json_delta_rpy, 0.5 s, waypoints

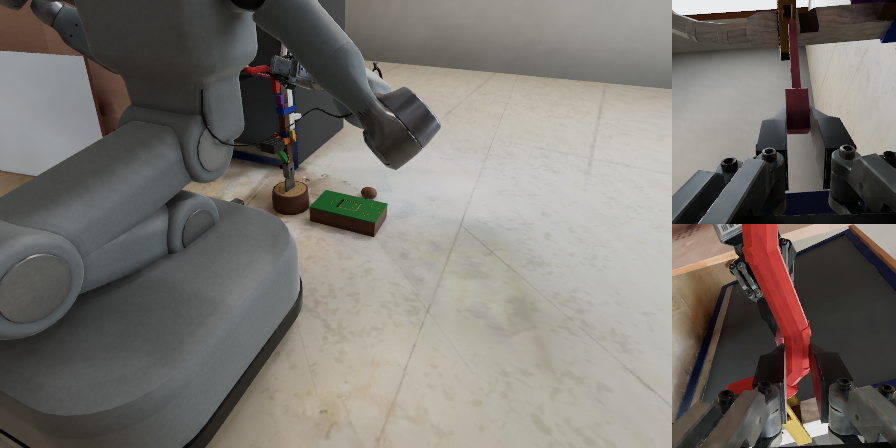R 345 11 491, 37 92 -10, 35 -4 93, 16. L 414 122 456, 62 -79 -3, 0 4 -100, 14. Camera -670 -640 755, 76 33 -56, 40 -92 0

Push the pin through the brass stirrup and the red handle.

{"right": {"position": {"x": 2.3, "y": 9.7, "z": 0.0}, "rotation": {"roll": -1.4, "pitch": 0.4, "yaw": -0.6}, "grip": 0.00}, "left": {"position": {"x": -0.8, "y": -1.0, "z": 0.9}, "rotation": {"roll": 0.0, "pitch": 0.1, "yaw": 0.1}, "grip": 0.00}}
